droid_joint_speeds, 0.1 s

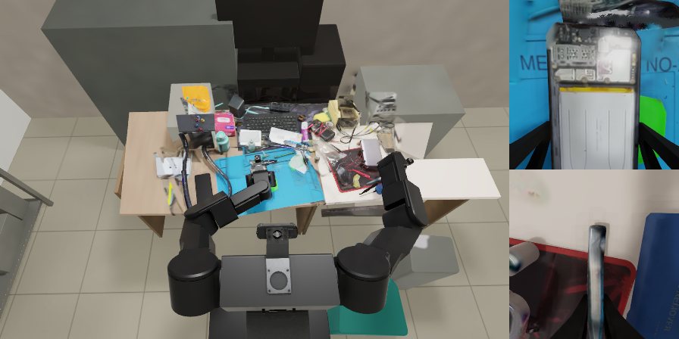R joints -48 40 41 -42 -84 -57 55, 502 -525 19, 13 -5 -99, -93 -35 -10, 14. L joints 42 -8 -68 79 46 68 -65, 485 27 26, 36 -1 -93, 11 -99 5, 78. Camera -116 45 1207, 49 1 -87, -2 -100 -2

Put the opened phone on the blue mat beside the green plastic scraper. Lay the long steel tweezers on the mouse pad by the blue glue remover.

[0.00, 0.01, 0.00, -0.01, 0.00, 0.00, 0.00, 1.00, 0.00, 0.00, 0.00, 0.00, 0.00, 0.00, 0.00, 0.57]
